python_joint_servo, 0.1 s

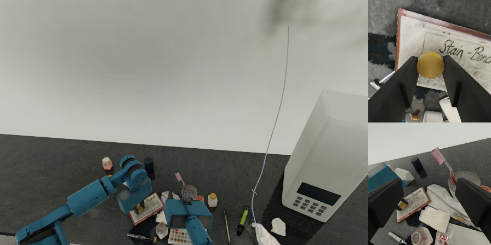R joints 111 -101 17 90 -39 -74 -97, 460 -1 187, 87 24 -44, 10 -94 -32, 64. L joints -121 -95 144 -74 -22 97 -102, 508 180 31, 0 0 -100, 75 -67 0, 28. Torso joints 288. Base. Camera 51 1 802, 83 -4 -55, -4 -100 1
right.servo_j([1.935, -1.766, 0.297, 1.579, -0.672, -1.287, -1.692])
right.gripper.move(0.064)
left.servo_j([-2.120, -1.665, 2.507, -1.291, -0.384, 1.695, -1.773])
left.gripper.move(0.028)
torso.move(0.288)
base.move(0.000, 0.000, 0.000)

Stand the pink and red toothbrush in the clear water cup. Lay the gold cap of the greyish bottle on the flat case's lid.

right.servo_j([1.968, -1.818, 0.313, 1.553, -0.615, -1.385, -1.621])
left.servo_j([-2.119, -1.665, 2.507, -1.290, -0.383, 1.694, -1.773])
left.gripper.move(0.042)
